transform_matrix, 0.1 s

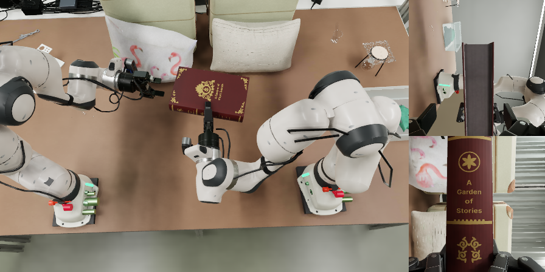R 227 -54 306, 100 -4 0, 0 0 100, 52. L 328 116 295, -23 -97 0, 1 0 100, 88. Camera -288 -21 1257, 39 -1 -92, -5 -100 -1
right matrix: 0.035 -0.001 0.999 0.227 0.999 -0.003 -0.035 -0.054 0.004 1.000 0.001 0.306; gripper: 0.052
left matrix: 0.974 0.008 -0.227 0.328 -0.227 -0.002 -0.974 0.116 -0.008 1.000 0.000 0.295; gripper: 0.088

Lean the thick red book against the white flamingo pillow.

right matrix: 0.045 0.003 0.999 0.228 0.999 0.001 -0.045 -0.055 -0.001 1.000 -0.003 0.300; gripper: 0.012
left matrix: 0.973 0.007 -0.229 0.326 -0.229 -0.004 -0.973 0.115 -0.008 1.000 -0.003 0.297
